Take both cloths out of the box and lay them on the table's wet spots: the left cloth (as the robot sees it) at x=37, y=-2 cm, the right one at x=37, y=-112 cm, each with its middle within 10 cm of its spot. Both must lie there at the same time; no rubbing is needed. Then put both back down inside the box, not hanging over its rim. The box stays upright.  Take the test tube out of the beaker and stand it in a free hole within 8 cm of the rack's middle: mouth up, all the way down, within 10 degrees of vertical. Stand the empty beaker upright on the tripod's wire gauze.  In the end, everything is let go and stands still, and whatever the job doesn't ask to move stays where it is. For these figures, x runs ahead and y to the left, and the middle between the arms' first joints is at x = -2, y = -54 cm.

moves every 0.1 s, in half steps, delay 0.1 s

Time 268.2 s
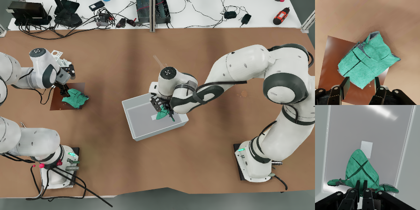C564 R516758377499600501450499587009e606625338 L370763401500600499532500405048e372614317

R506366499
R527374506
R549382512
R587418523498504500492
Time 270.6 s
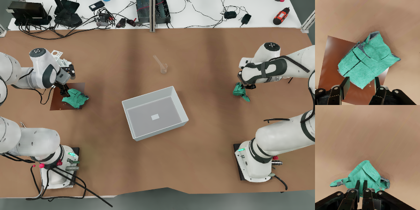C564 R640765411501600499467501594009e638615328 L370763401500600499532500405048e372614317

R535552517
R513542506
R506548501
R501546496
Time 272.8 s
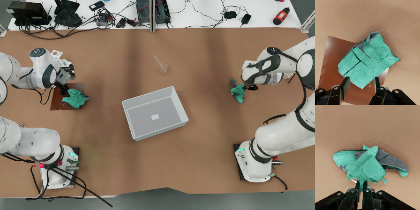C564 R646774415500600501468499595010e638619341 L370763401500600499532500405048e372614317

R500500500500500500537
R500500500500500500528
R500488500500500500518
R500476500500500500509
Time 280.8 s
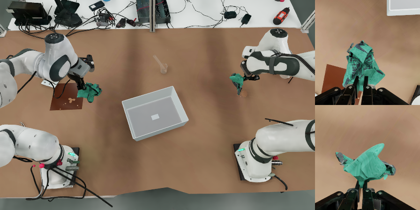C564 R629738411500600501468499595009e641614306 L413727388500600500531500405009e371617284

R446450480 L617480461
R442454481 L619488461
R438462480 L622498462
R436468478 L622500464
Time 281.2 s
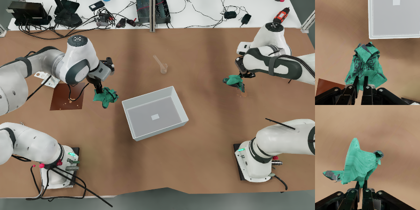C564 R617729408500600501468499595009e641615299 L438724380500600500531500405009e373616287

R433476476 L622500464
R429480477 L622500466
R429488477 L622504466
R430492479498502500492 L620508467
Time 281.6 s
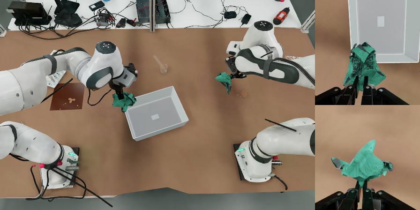C564 R602725403500600501468499595009e641615297 L465724371501600499531499405009e380615298

R430496479 L609542470
R428498479 L595568475
R428500479 L557608489
R430500479 L530622499
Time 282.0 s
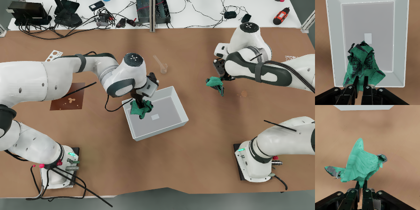C564 R587724399500600500468500595009e639615299 L484738365500600499531499405009e390617314

R428500481 L505628507
R428500479 L503628504
R430500481 L499606506
R432500481 L501588506
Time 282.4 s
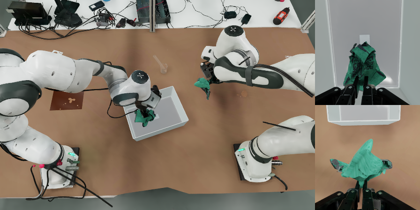C564 R572724394500600500468500595009e636614302 L485764365500600498531499405009e398622331

R449500488 L501552506
R466500491 L503534504
R489500498 L501510504502498500528
R496500499 L499502504502498500528
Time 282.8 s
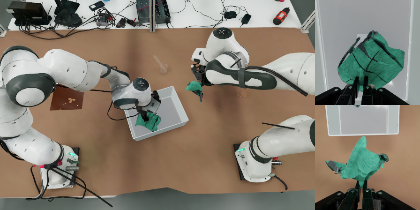C564 R564724392500600500468500595009e634614305 L485772365500600499532499405010e403626338

L498498502502500500526
L498498502502500500517
L498498502502500500508
hold
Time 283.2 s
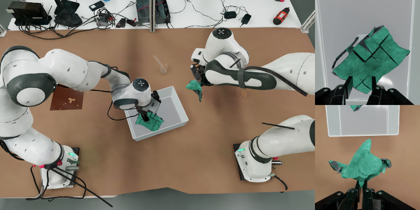C564 R564724392500600500468500595009e634614305 L485772365500600499532499405037e403626338

hold
hold
hold
hold
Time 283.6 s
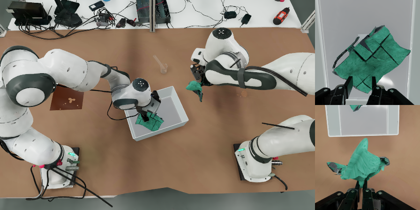C564 R564724392500600500468500595009e634614305 L485772365500600500532500405037e403626338

hold
hold
hold
hold
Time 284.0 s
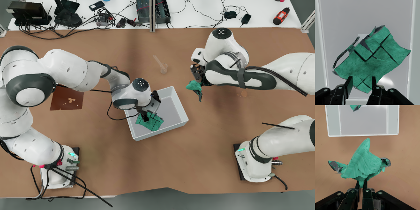C564 R564724392500600500468500595009e634614305 L485772365500600500532500405037e403626338

hold
hold
hold
hold
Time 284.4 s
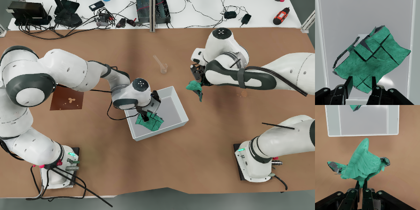C564 R564724392500600500468500595009e634614305 L485772365500600500532500405037e403626338

hold
hold
hold
hold
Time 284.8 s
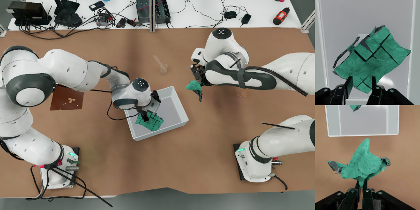C564 R564724392500600500468500595009e634614305 L485772365500600500532500405037e403626338

hold
hold
hold
hold
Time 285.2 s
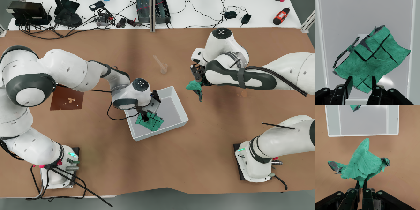C564 R564724392500600500468500595009e634614305 L485772365500600500532500405037e403626338

hold
hold
hold
hold
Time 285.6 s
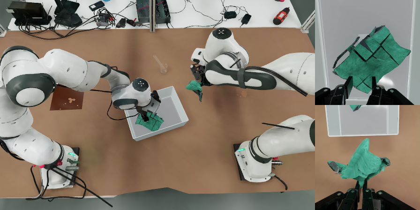C564 R564724392500600500468500595009e634614305 L485772365500600500532500405037e403626338

hold
hold
hold
hold
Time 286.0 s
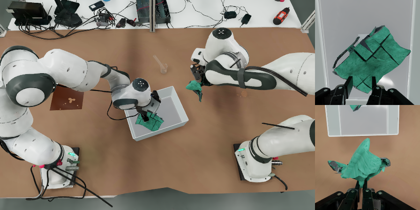C564 R564724392500600500468500595009e634614305 L485772365500600500532500405037e403626338

hold
hold
hold
hold
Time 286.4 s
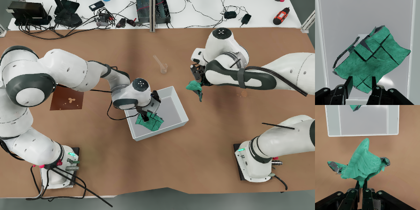C564 R564724392500600500468500595009e634614305 L485772365500600500532500405037e402626337

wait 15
L500490500
L500478500
L498450498
L498430498
L498402498
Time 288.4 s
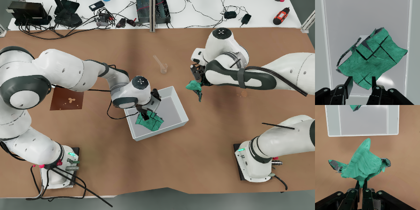C564 R564724392500600500468500595009e634614305 L485763366500600501532501405037e399623331

L498388498
L500380512496498499500
L502382528495496497500
L504402562494492491500
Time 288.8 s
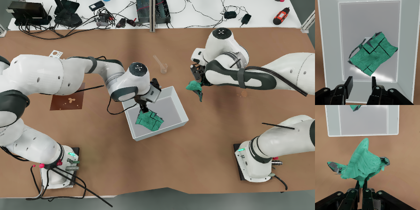C564 R564724392500600500468500595009e634614305 L485739369502600500534500406037e392617319

L505420584496490486500
R491500497 L505454607495486483500
R481500493 L508474612493486483500
R453500483 L513494617493486481500
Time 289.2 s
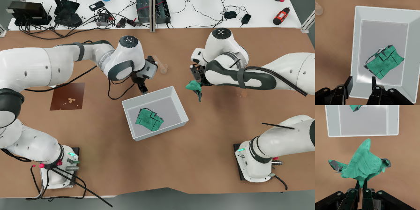C564 R563724392500600500468500595009e633614306 L485727390512599499544494410037e389617321

R433500476498498500492 L514496623495484481500
R407500466 L511494622497484480500
R395500462498498498492 L513492619495484481500
R384500458 L515494621495484481500
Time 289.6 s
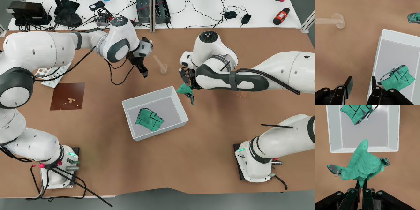C564 R545725385500600500467500594009e628614312 L487726416526596499554485417037e390622336

R382500460500498498492 L514496623495486481500
R391522465 L515498621497486480500
R397544464 L513496619497484480500
R427586475500498500492 L516508603495486485500
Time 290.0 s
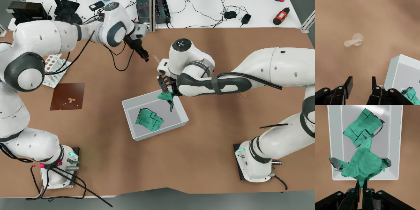C564 R522729376500600499466501594009e618617324 L488725442539592501561475425037e391630351

R451608488 L524518585496490486500
R484616499 L530532558496494490500
R492610499 L529538544499496492500
R505586503 L524532521
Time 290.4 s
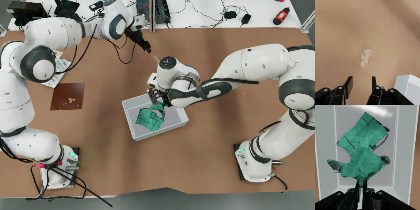C564 R516753374501600499465501594009e608622336 L492731455546589502563469429037e393638361

R509568505 L518524509
R515544508 L509510503
R520534509 L505504503
R522528511 L503502504
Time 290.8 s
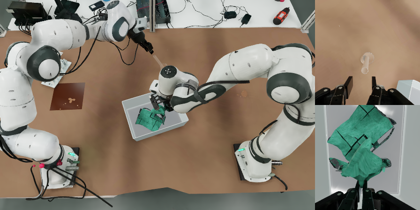C564 R519764376500600499465501594009e605626341 L495734456547588502563468429037e394641364

R524528510
R522524509
R519518507
R509508503500500500528
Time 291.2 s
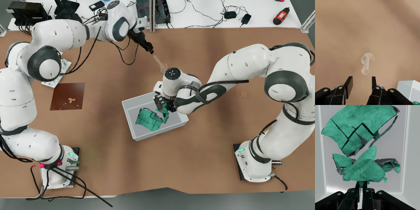C564 R523769377500600500465501594009e605627343 L495734457547588502563468429037e394642364

R502502500500500500528
R498498500500500500527
R500498500500500500517
R500498500500500500508
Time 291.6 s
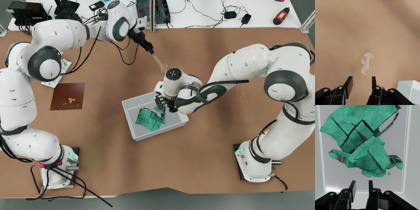C564 R523770377500600500465501594037e605627343 L495734457547588502563468429037e394642364

hold
hold
hold
hold
